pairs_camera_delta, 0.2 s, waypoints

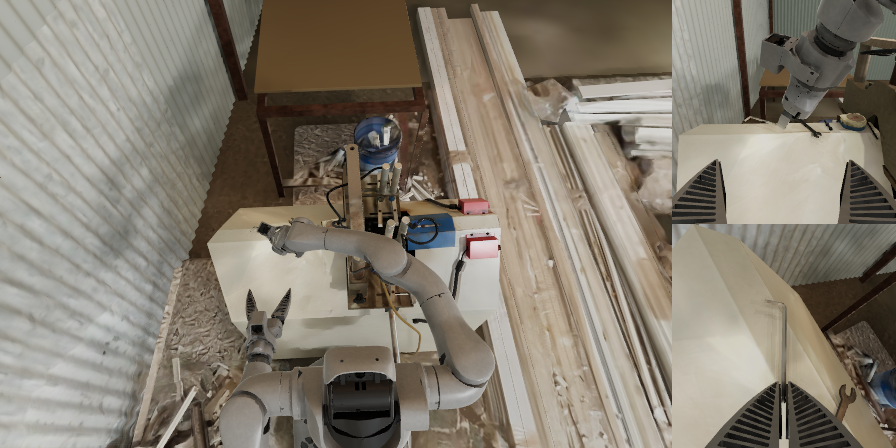R -217 52 1472, -26 1 96, 45 -89 13, 5. L -211 220 1267, -1 -62 78, 100 -3 -2, 117. Camera 1326, -2 -49 -87

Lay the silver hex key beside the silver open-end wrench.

R: position x=-7 y=+5 z=+8 rotation rx=-0.1 ry=-0.3 rz=+0.0 grip=-4
